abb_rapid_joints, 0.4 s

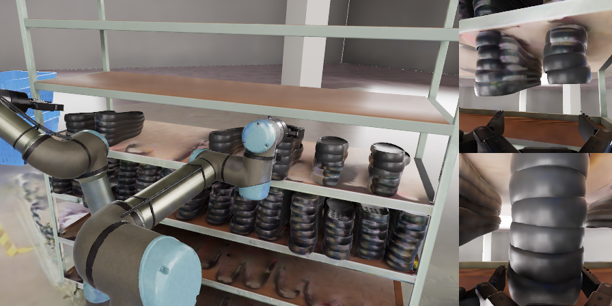R joints -42 -100 -77 -14 100 -1, 569 265 1042, 52 83 -17, -85 53 1, 88. L joints 70 -103 -39 -193 33 160, -171 668 1048, 75 61 -24, -63 78 0, 87. Camera 162 -731 1319, 22 92 -32, 97 -22 3
T_ROB_R: MoveAbsJ [-42.5,-100.1,-76.7,-13.5,99.9,-0.8], vmax, fine, tool0;
T_ROB_R: g_MoveTo 87.6;
T_ROB_L: MoveAbsJ [70.1,-103.4,-39.1,-193.1,33.2,159.6], vmax, fine, tool0;
T_ROB_L: g_MoveTo 87.4;

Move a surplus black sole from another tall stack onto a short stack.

T_ROB_R: MoveAbsJ [-41.9,-102.8,-74.0,-13.4,99.4,-0.7], vmax, fine, tool0;
T_ROB_L: g_MoveTo 87.6;
